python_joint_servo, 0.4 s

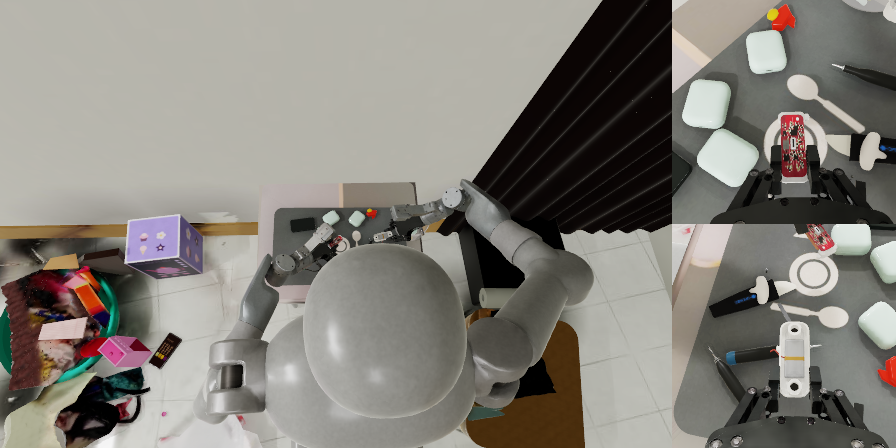R joints 59 45 -92 -66 35 -11 58, 406 -139 109, -12 69 -71, 99 16 -1, 22. L joints 6 23 25 -98 0 29 -29, 390 52 71, 49 -59 -64, -77 -64 -1, 19. Camera 5 48 1263, 36 -1 -93, -4 -100 -1
right.servo_j([1.033, 0.784, -1.612, -1.151, 0.603, -0.197, 1.018])
right.gripper.move(0.022)
left.servo_j([0.100, 0.408, 0.444, -1.712, 0.006, 0.510, -0.511])
left.gripper.move(0.019)

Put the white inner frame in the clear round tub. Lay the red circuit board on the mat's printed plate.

right.servo_j([1.094, 0.733, -1.589, -0.776, 0.636, -0.398, 1.256])
right.gripper.move(0.011)
left.servo_j([0.064, 0.330, 0.482, -1.520, 0.033, 0.391, -0.469])
left.gripper.move(0.007)
